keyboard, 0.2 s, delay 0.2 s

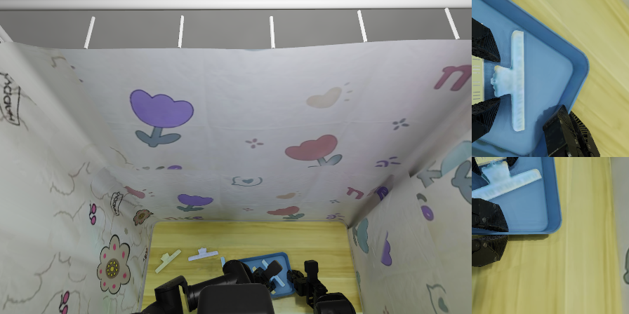R 245 1423 199, -28 82 51, 96 22 17, 2. L 139 1432 178, 33 91 26, 62 0 -78, 50. Camera 1446, -1 87 50, 100 1 0

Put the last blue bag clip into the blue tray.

R> x2 L> a14 r28 s7 e2
